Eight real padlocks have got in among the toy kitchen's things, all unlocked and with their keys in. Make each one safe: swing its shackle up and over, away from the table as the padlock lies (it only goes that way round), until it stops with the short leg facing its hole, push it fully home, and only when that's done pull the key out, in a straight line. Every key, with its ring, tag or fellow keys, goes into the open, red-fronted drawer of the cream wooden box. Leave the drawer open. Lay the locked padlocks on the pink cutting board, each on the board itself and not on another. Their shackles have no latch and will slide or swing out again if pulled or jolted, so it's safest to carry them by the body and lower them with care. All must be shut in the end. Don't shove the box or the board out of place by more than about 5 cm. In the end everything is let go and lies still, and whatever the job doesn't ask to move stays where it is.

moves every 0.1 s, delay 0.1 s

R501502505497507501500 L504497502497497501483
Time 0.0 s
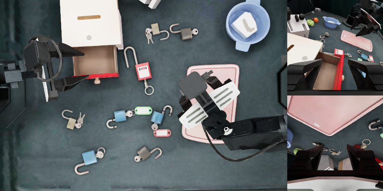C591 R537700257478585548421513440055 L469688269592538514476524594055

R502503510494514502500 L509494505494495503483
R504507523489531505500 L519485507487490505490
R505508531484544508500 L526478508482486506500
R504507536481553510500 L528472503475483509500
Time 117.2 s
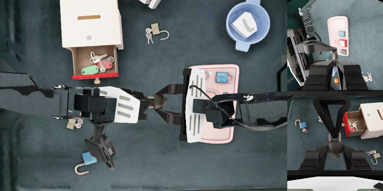C591 R511673248429570505507499600030 L507669248570571497570430485004

L502506500
R498498500 L500505499
R499498500 L500504500
R499498500 L501504500
R498498499 L500504500
R498497500 L500504500
R498497500 L500504500
R498497500 L500504500
R498497500 L500504500
R498497500 L500503500
R498497499 L500504500
R498497499 L500503500
R498497500 L500503500
R499498500 L500503500
R498497500 L500503500
R499498500 L500503500
R499498500 L500504500
R499497500 L500503501
R499498500 L500503500
R498497500 L500503500
R498497500 L500503500
R499497500 L500503500
R499497500 L500503501500499500528
R498497500 L500503500500499500528
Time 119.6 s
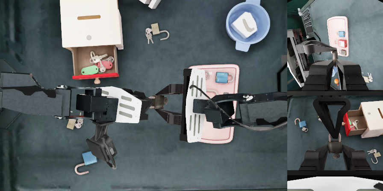C591 R511673248429570505507499600030 L508670248570571497570430484013

L499502501500499501518
R503504501 L498502500
R503504501 L498501500
R503504501
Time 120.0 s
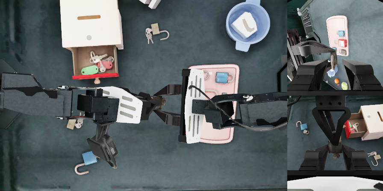C591 R510672248428569505506500600030 L508670248570571497570431484030

R503503501
R502503500 L497497500
R502503500 L494494501
R502503500497503499490 L488487501
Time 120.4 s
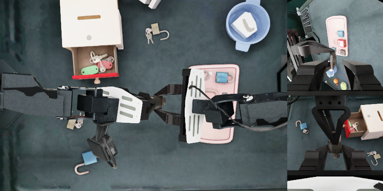C591 R510672248428569505507499600030 L508671248569572497571431484030

R501502500495505500490 L484480501
R501501501483517502490 L485477501497497502500
R501501501471529504490 L488477501495494506500
R500501501463537505490 L494480499494493508500
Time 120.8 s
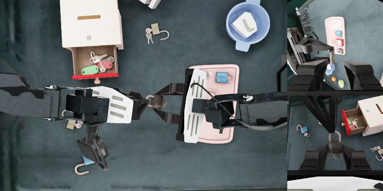C591 R511673248429570506521514597030 L502667248567574498574434487030

R500500501459540506490 L499482499494493507500
R501501501457541507490 L502487499497496504500
R501499501457540508490 L502493499
R500499501456540508490 L502495499
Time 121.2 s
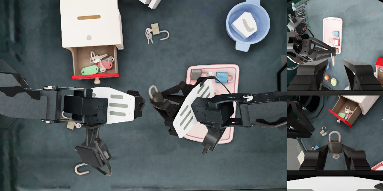C591 R511673250427569506563563545030 L501662248561580498580439497030

R500499500456540507490 L503495500
R500499499455539507490 L503495499
R501498499455539508490 L503495500
R500498498454539508490 L502496500
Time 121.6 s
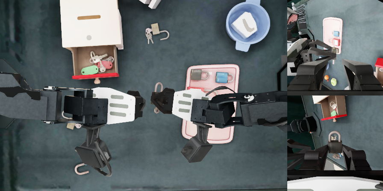C591 R511674250426567506565573478030 L501662248561579498579439497030

R500498498454538508490
R500498497454538508490
R500498497453537508490
R500498496456534507490
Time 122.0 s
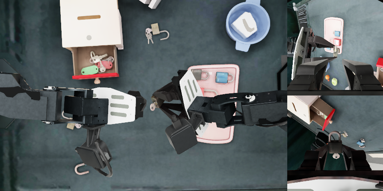C591 R511674249424565505531542415030 L502661248561579498579439497030

R500498496459531507490
R500498496474520505490
R501498497487509503490
R501498497496502501490
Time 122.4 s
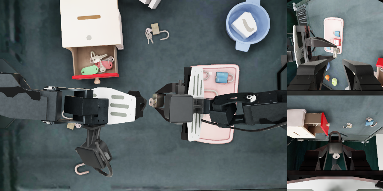C591 R511674249422562504496501400030 L502661248561579498579439497030

R500498497
R500498497
R500498497
R500497497
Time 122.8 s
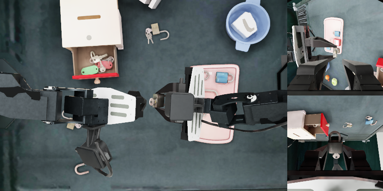C591 R512674248422562503495499400030 L502661248561579498579439497030

R500498497
R500499498
R499498499
R499498499
hold
L505507499500500500494
L510514499500500500494
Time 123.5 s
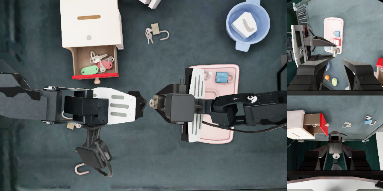C591 R512674248422562503495499400030 L502661248561579498579439497029

L513518499500500499489
L513519499500500500489
L511520500500500500489
L510519500500500501491
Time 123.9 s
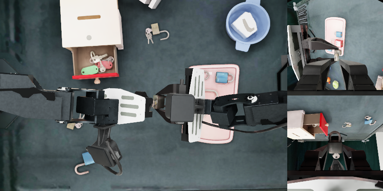C591 R512674248422562503496499400030 L507667247562578497578438497014

L505514500500500501493
L501509501500500501495
L499504501501500500496
L500503501
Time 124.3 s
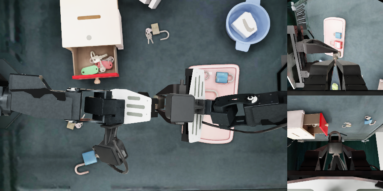C591 R512674248422562503496499400030 L509669247562579497578438497002

L499501501
L498501501
L495496502
L492492502500500500504
L487486503
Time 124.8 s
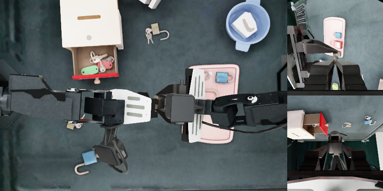C591 R511674248422562503496499400030 L508669247562578497578438496001

L482480503
R502502501 L481478504
R502502501 L481480503
R501502501 L487487503
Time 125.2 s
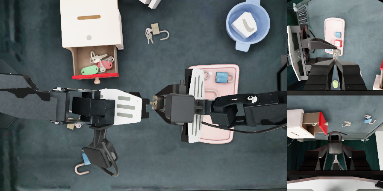C591 R511673248421562503496499400030 L503663247562579497578438496001

L493493502
L496497501
L497497502
L497497502
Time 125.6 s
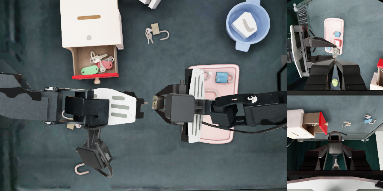C591 R511673248421562503496499400030 L502662247562579497579438496001

L497497502
L498498502
hold
hold
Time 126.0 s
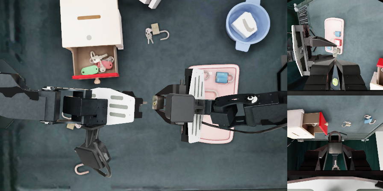C591 R511673248421562503496499400030 L501661248562578497578438496001

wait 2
R506509500500501496490 L496505505500499502490
R511516500499503492490 L493509511501498504500
R526532498499504482490 L485518522502497507500
R539545495498505473490 L478525531502496510500
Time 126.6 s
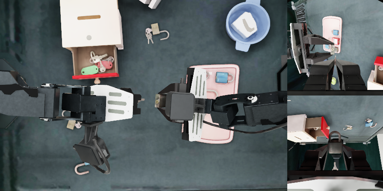C591 R514677249426567505493499400030 L499663250560580499580440497001

R552552488497504466490 L470532539502495512500
R559551484496503464490 L465535541502495514500
R563545479495501464490 L460537539501495515500
R565540477494499464490 L457537535500495515500
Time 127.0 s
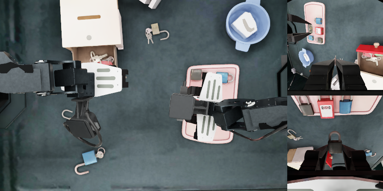C591 R532693246457590506487501401030 L488673263547588504588453500001

R559534477494498468490 L457539529498496514500
R552529478494497473490 L459540524498496513500
R537527483495497481490 L468542517498497510500
R525527489497498487490 L475543511498498508500
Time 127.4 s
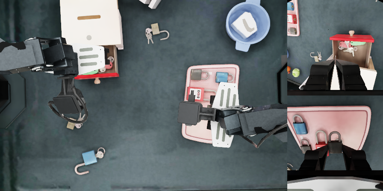C591 R551703240491600500490499401030 L474686273533594504594467506001

R514525494498499492490 L485542505498499505500
R508523496499499496490 L491542502499500504500
R504519497 L495537500
R503517498 L496530499
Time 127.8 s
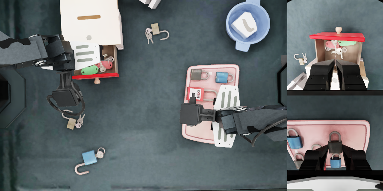C591 R555711238499600498490498400030 L469699275529596503595471507001

R503512498 L497522499
R503509498 L498516499
R503506498 L497511499
R503504498 L497507499
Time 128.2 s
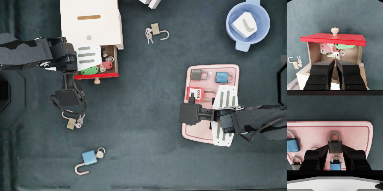C591 R555714238498600498490498401030 L469704275529596503596471507001

R503504498 L497507499
R503503498 L498506499
R503503498 L498506499
R501501499 L498506499
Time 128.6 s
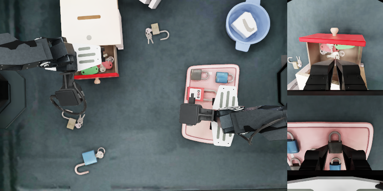C591 R556715238499600498491498400030 L469705275528596503596472507001

L498504499
L499503500
L498503499
L498502500
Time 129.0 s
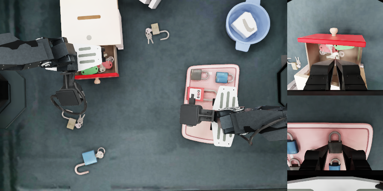C591 R556715238500600498491498400030 L468706275528596503596472507001

L498502499
L499502500
hold
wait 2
L501498501
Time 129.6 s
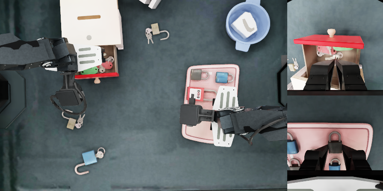C591 R556715238500600498491498400030 L468707275526596502596474507001

L501498500
L501498500
L501498500
L502497500
L501498500
R500500499500500500514 L501498500500500499516
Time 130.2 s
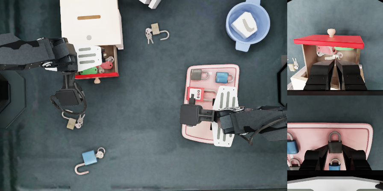C591 R556715238500600498491498400030 L468707275526596503596474507001

R500500500500500500510 L501498500500500499516
R500500500500500500507 L501499500500500499511
hold
hold
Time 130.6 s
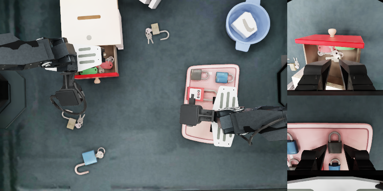C591 R556715238500600498491498400039 L468706275527596503596473507016

hold
hold
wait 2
R500495500 L500495500
R500490500500501500500 L501490501
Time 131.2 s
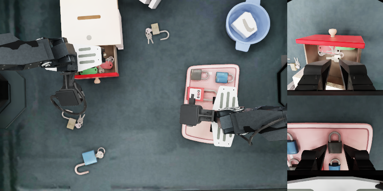C591 R556715238500600498491498400039 L468706275527596503596472507016

R493480504500510501500 L503477501499499500500
R486471506500518504500 L506465501
R475471515499534507500 L509459500497488497500
R467475522499546508500 L511457497494478494500
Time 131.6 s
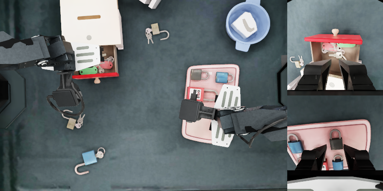C591 R555710239500600499476499403039 L468699275527596502596473509016

R462483530498555509500 L517462493488464490500
R462489533497558510500 L522467488483455488500
R462494537497558510500 L525473485478450487500
R462495539496558511500 L527477484476449485500
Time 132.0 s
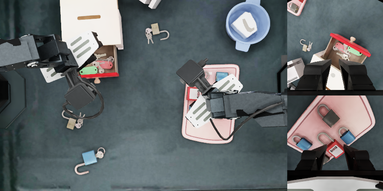C591 R543706249491600500420492441039 L473687272537593502576469558016

R464495542495558511500 L527479484473449485500
R466496544495559511500 L527479483471450485500
R468496547494558512500 L526478483469452486500
R469495548494558513500 L525478483467454486500
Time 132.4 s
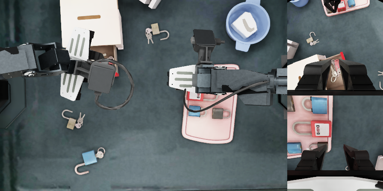C591 R530706265480598505405480522039 L483681267553585501508494600016

R472495552493558513500 L524476482464455486500
R475495553492557514500 L524476482462456486500
R479495553492554514500 L522476483463460487500
R481494552493551514500 L519478484464464489500
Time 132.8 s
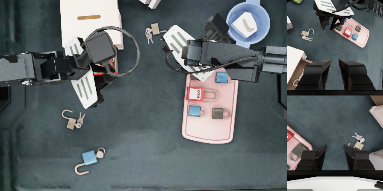C591 R522707282473595513448475582039 L490673262567574499455542579016

R486494539495537511500 L514482488473475492500
R490494528496525508500 L510486490482485494500
R493494516498512505500 L507490494492493496500
R495494508500505503500 L505493496498498497500
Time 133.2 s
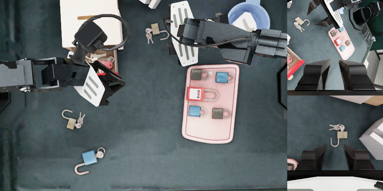C591 R519707293470594517483477596039 L494669259573568498442564550016

R495493504501502503500 L504495497
R495493503 L503496498
R495493503 L503496498
R496494502 L502496498
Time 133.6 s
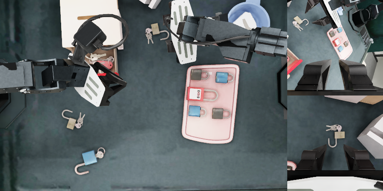C591 R518707294470594518484477596039 L494669259574567498443565550016

R497495502 L502496498
R498496502 L502496499
R499496501 L502497500
R499497500 L501498501
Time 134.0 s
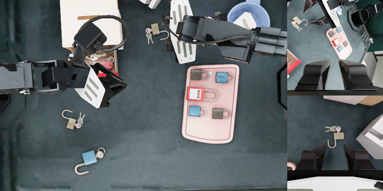C591 R518706294469593518485476596039 L494668258574567498443565551016

R499498501
R499498501
hold
hold
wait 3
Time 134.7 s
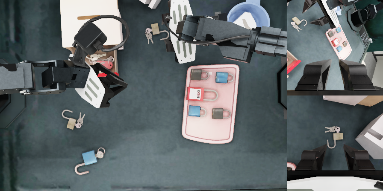C591 R518706294468593518485476596039 L494668258575566498444565551016

hold
R500503500498500496500
R500506500497500493500
R502516500494500485500
R503525499492500479500
R504526498492500479500
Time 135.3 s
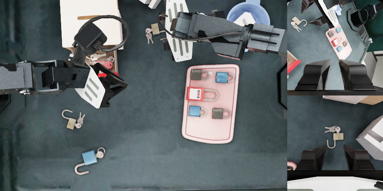C591 R517707294478596515484481597039 L494668258575566498444565551016

R504524498493499482500
R504521498495499489500
R503519499497500494500
R503515499498500497500
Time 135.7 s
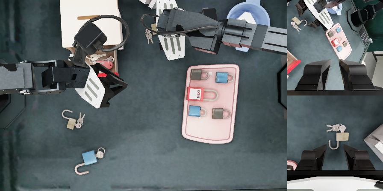C591 R517714294495600509481491598039 L494668258575566498444565551016

R503512498
R502508498
R502506498
R503506499
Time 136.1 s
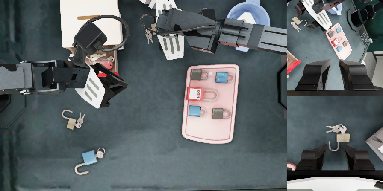C591 R517716294495600508481491598039 L494668258575566498444565551016

R503506498
R503507498
R503505499
R502503499
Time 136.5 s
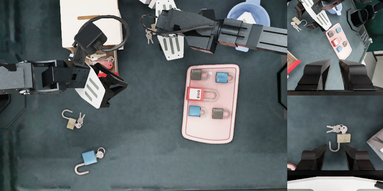C591 R517717294496600508481492598039 L494668258575566498444565551016

R501502500
R501502500
R501501500
hold
